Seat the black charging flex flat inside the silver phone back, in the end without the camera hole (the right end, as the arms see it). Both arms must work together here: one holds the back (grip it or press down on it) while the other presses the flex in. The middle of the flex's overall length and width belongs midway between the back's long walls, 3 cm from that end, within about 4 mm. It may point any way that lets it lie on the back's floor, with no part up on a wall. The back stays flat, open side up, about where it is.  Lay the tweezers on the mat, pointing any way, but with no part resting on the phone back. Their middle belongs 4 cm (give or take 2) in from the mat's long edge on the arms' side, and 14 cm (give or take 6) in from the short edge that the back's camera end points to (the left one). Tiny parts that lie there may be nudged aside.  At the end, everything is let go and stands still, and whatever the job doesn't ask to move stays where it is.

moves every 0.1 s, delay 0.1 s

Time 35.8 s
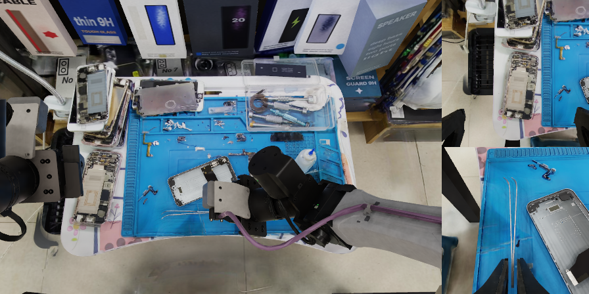C571 R496674276423564498500502600006 L437632289498589545600501503086

R497498498
hold
hold
hold
hold
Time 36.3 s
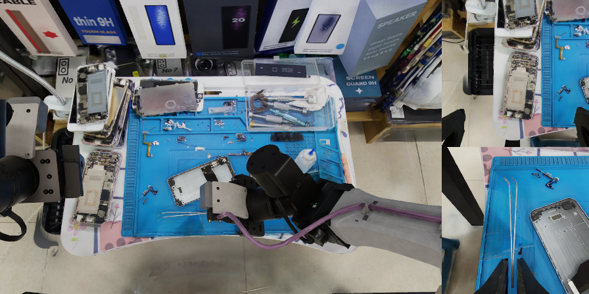C571 R495673276422562496497502600006 L437632289498589545600501503086

hold
R500504499
R500507499
R500507499
R500507499
R500507499
R500508498
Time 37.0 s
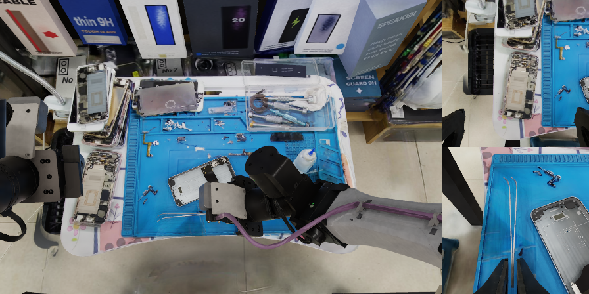C571 R494674276421562496497502600007 L437632289498589545600501503086

R501510498
R501511498
R503510498
R504510498
R505510498
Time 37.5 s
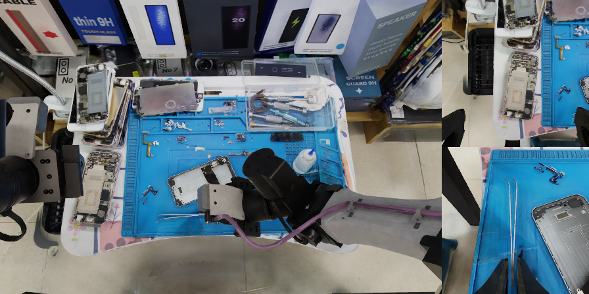C571 R493677276421561496496502600007 L437632289498589545600501503086

R504509499
R506510498
R507510499
R508511498
R509512499
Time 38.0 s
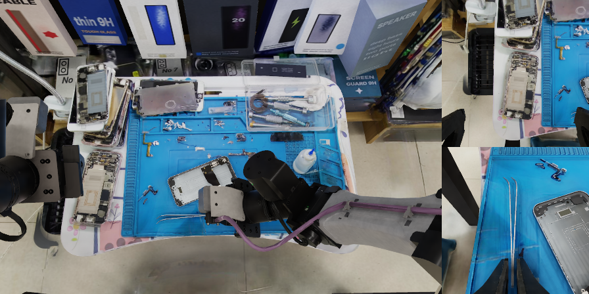C571 R493679275420560496496501600007 L437632289498589545600501503086

R509512498498501497500
R509511498498501497500
R510511498498502496500
R510511498498502496500
R510511498498502496500
